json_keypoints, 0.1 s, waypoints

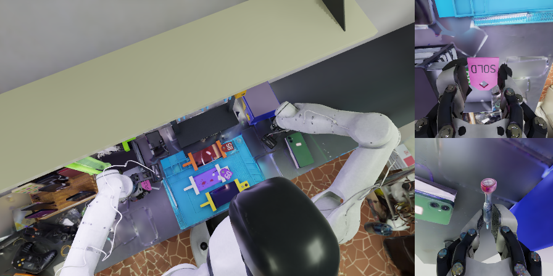R 386 -382 66, 5 -11 -99, 93 37 1, 12. L 372 296 176, -1 -23 -97, -100 5 0, 42. Camera 190 89 1228, 24 -11 -96, -41 -91 0
{"right": {"points": [380.0, -369.4, 184.7, 370.8, -388.0, 65.4, 400.7, -376.1, 65.6]}, "left": {"points": [373.2, 324.2, 292.9, 341.3, 297.6, 176.2, 403.0, 294.5, 176.4]}}

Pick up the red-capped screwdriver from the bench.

{"right": {"points": [379.4, -370.1, 185.5, 375.9, -388.1, 66.4, 394.5, -380.7, 66.5]}, "left": {"points": [412.5, 404.7, 291.3, 386.6, 377.7, 174.5, 436.9, 374.6, 174.9]}}
